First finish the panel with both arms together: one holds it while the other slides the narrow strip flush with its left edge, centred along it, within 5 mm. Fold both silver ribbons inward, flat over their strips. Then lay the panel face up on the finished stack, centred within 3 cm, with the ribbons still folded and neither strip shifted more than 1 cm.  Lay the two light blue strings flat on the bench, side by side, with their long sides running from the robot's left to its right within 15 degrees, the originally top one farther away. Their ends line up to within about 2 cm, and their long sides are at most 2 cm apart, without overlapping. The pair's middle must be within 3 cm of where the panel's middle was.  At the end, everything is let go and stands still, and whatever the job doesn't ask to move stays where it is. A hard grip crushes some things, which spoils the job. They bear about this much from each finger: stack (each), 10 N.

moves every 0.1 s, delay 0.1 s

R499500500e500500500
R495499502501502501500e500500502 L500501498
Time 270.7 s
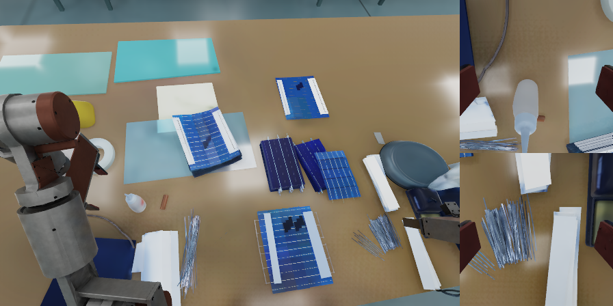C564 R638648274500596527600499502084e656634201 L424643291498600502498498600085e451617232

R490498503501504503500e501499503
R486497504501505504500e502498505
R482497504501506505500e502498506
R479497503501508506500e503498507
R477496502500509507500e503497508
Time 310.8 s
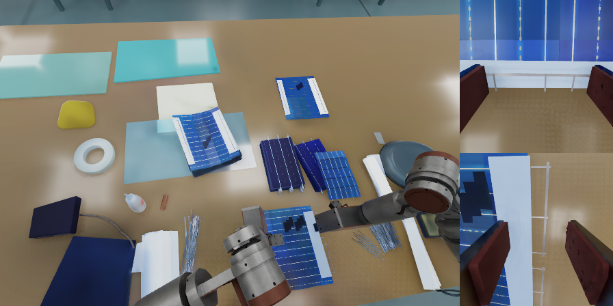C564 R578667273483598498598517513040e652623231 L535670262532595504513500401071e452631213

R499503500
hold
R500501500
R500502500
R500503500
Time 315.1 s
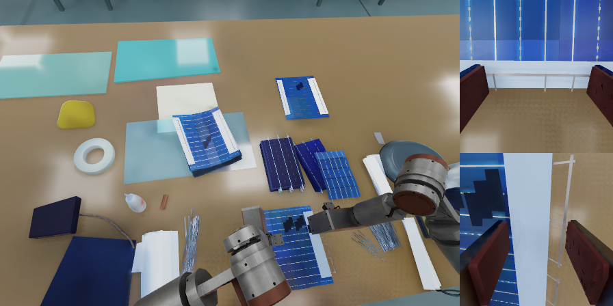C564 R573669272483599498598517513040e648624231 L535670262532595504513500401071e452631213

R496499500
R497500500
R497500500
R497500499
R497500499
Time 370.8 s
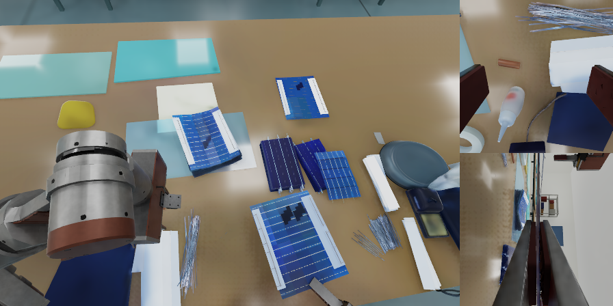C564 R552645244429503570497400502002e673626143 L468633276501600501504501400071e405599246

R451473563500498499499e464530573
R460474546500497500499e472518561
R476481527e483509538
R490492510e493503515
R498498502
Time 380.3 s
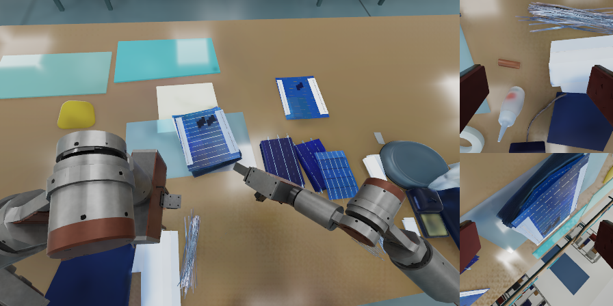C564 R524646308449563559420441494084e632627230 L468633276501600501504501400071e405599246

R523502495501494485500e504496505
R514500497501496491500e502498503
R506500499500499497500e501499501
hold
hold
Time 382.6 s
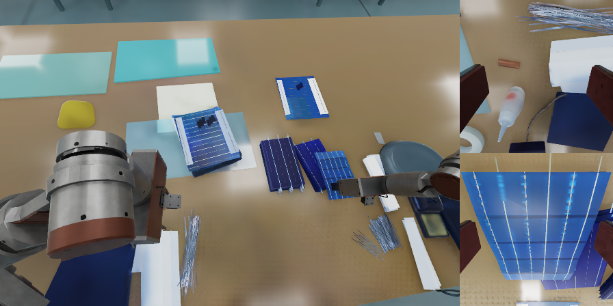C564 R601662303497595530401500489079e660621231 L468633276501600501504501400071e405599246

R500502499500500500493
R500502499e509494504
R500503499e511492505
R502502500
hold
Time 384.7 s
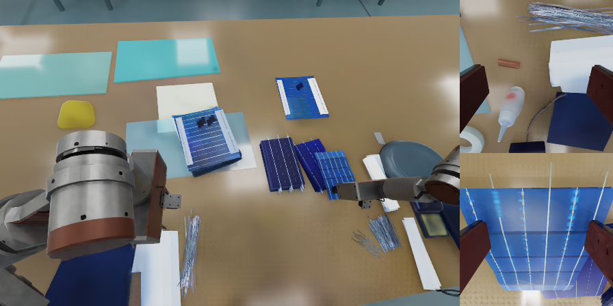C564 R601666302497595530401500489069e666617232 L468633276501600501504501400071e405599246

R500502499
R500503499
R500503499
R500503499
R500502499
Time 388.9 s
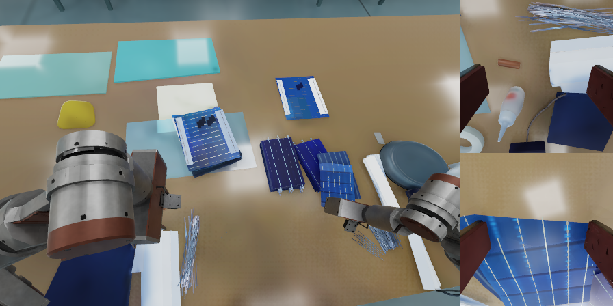C564 R594670287508595530403500525069e656625227 L468633276501600501504501400071e405599246

R497500495500503499500
R498501497
hold
hold
R500494499
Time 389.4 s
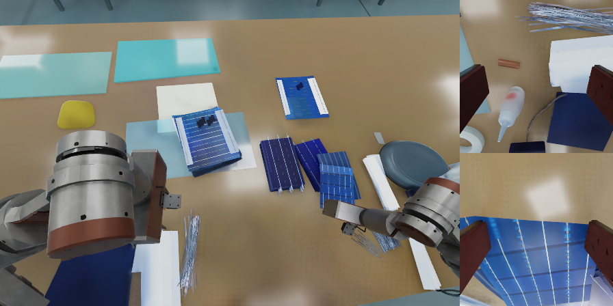C564 R593670285509595530404500529069e654625227 L468633276501600501504501400071e405599246

R500487499
R500487500
R500490501
R500495501
R500500501
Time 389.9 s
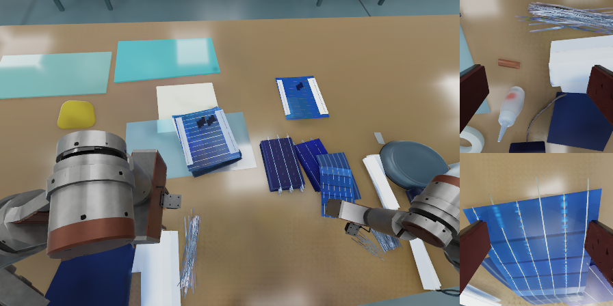C564 R594666284510595529404501528069e654624228 L468633276501600501504501400071e405599246

hold
R500501500
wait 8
R500500501500499500481
R501501502499499500481
R501501502499499500492
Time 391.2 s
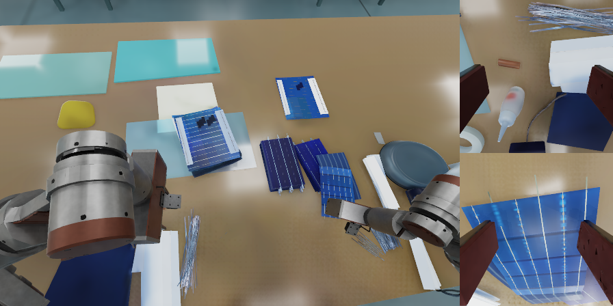C564 R594666284510595529404501528055e654624229 L468633276501600501504501400071e405599246

R501501502499498500500
R501501502499498500500
R501501502499498501500
hold
R501500501
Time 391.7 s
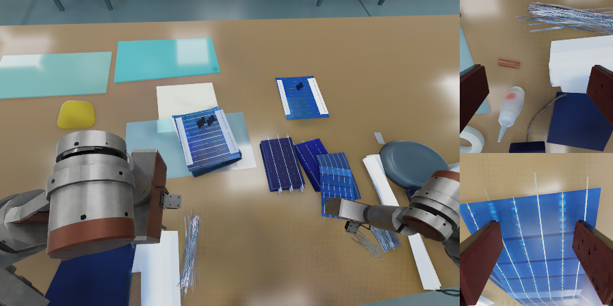C564 R593667285508596528403501525051e654624229 L468633276501600501504501400071e405599246

R501501502499498500500
R501501502
R501501502499498500500
R500501502
R501501502499498500500
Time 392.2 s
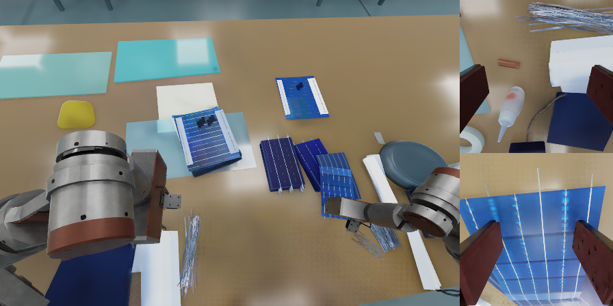C564 R594667286507596526402501522051e655623230 L468633276501600501504501400071e405599246

hold
R501501502
R500501502499499501500
R501501502499498501500
R501501502499498500500
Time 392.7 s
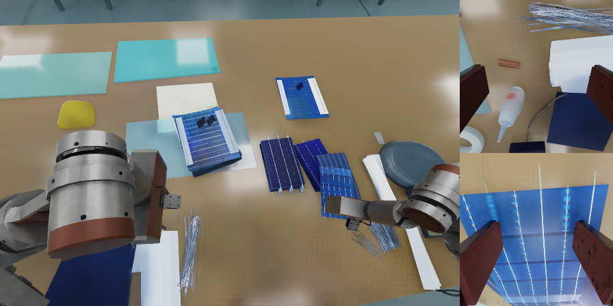C564 R594668287506597525402501520051e655623230 L468633276501600501504501400071e405599246

R501501502499498500500
R501501503
hold
R501500501499498500500
R501501501
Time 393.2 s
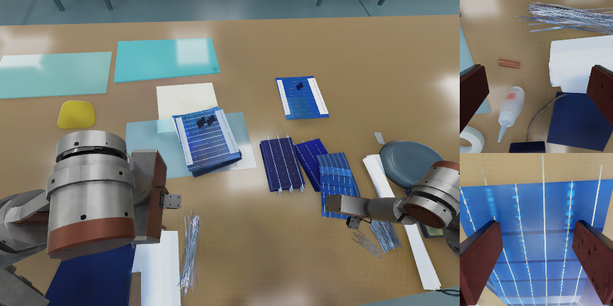C564 R594668288505597524401501517051e656622231 L468633276501600501504501400071e405599246

R501501502499498501500
R501501502
R501501503499498500500
R501501503
hold
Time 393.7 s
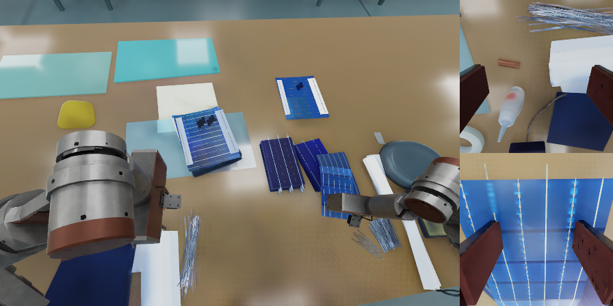C564 R595669289504597522401501514051e657622231 L468633276501600501504501400071e405599246

hold
R500501500
R500502500
hold
R500502500
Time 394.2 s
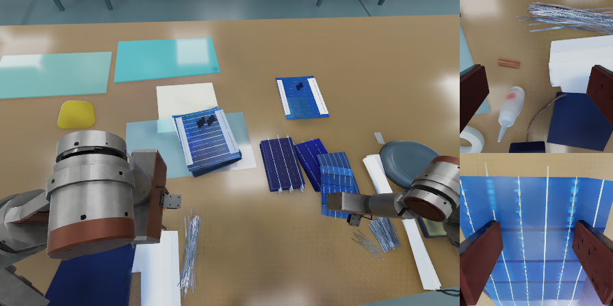C564 R595669289504597523401501514051e657622231 L468633276501600501504501400071e405599246

R500502500
R500502500
R500502500
R500502500
R500502500
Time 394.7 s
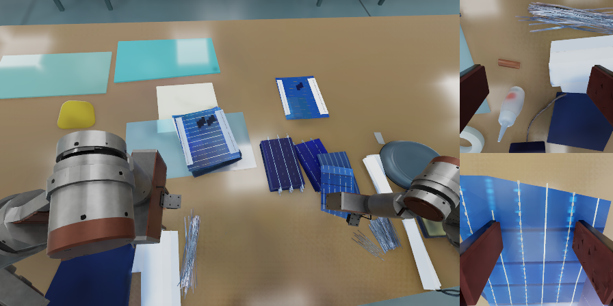C564 R595669289504597523401500514051e657622231 L468633276501600501504501400071e405599246

R500502500
R500502500
R500500500
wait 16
R497500496500505500500
R493500493500511500500
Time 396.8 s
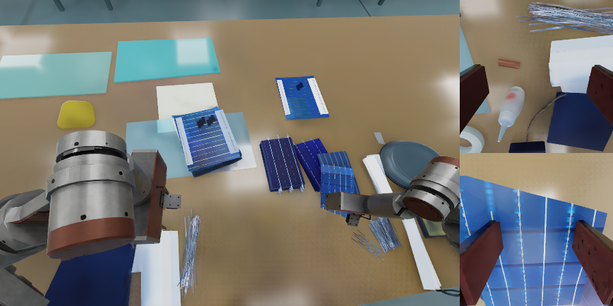C564 R595670289504597523401500517051e655622231 L468633276501600501504501400071e405599246

R490501491500512500500
R490500491500512500500
R490500491500512500500
R490501492500512500500
R489502492499512500500
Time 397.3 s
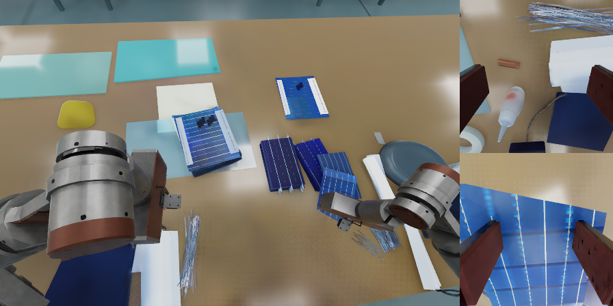C564 R590670285509597522407500538050e649625230 L468633276501600501504501400071e405599246

R489501492499513500500
R489500493500513500500
R489501493500512500500
R488501493500512500500
R488501494500512500500
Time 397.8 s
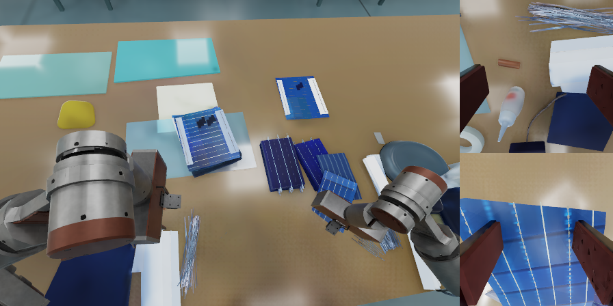C564 R585670281515597519421500562050e638627228 L468633276501600501504501400071e405599246

R493500496500507500500
R494500496500506500500
R492501496500508500500
R492501496499508500500
R493500497499507500500
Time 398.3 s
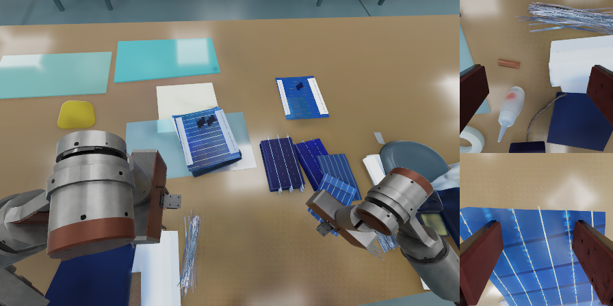C564 R581670279518597516432500573050e631628228 L468633276501600501504501400071e405599246

R493500497500506500500
R493500497500506500500
R494501498500506500500
R495501498500505500500
R495500498500504500500
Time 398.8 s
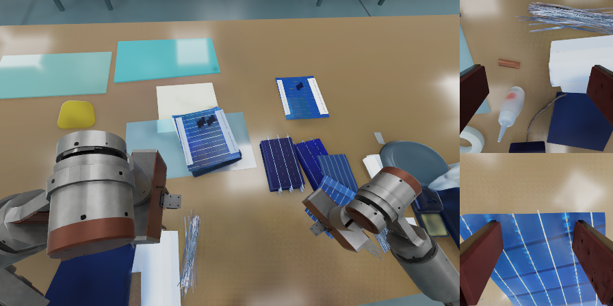C564 R578670278520597514441500580050e626628227 L468633276501600501504501400071e405599246

R495500499500504500500
R496501499500504500500
R497501498500503501500
R497500498500503501500
R497500499
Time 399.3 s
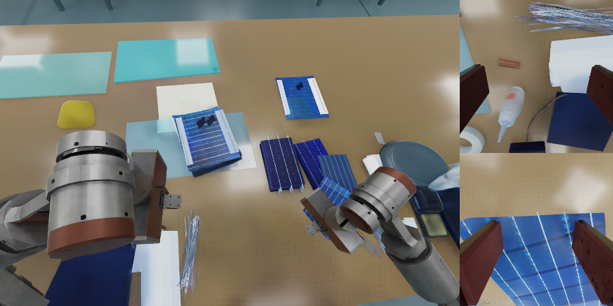C564 R576670277520597513446500584050e624628226 L468633276501600501504501400071e405599246

R497501500499502500500
R498501499
R498500499500502500500
R498500499
R497501499500502500500
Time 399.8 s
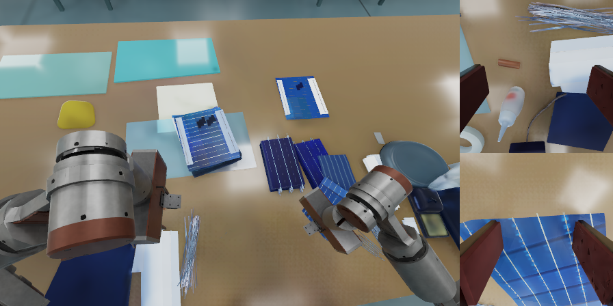C564 R575670277520597512449500586050e622628226 L468633276501600501504501400071e405599246

R497501500500503500500
R498500499
R498500499500502500500
R498501499
R497501499500502500500
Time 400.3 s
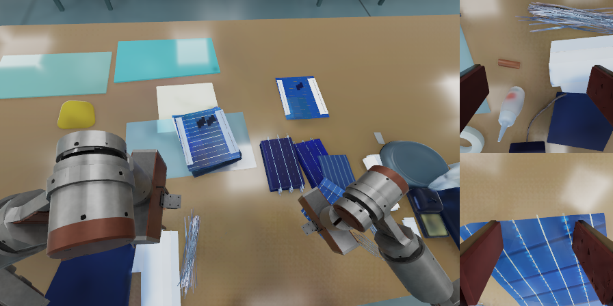C564 R574670277521597511453500588050e620627226 L468633276501600501504501400071e405599246

R498500500
hold
hold
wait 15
R495500499500504500500
R491500499500508500500
